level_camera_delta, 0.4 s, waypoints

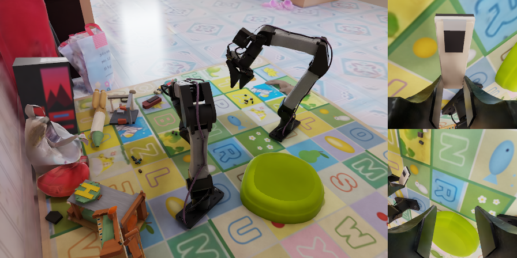R 195 643 1146, -50 87 -3, 72 43 54, 58. L 6 773 903, 33 94 7, 94 -32 -15, 30. Camera 873, 0 62 79, 100 0 0

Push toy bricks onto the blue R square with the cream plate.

R468512445479508514494 L529491524495477475470
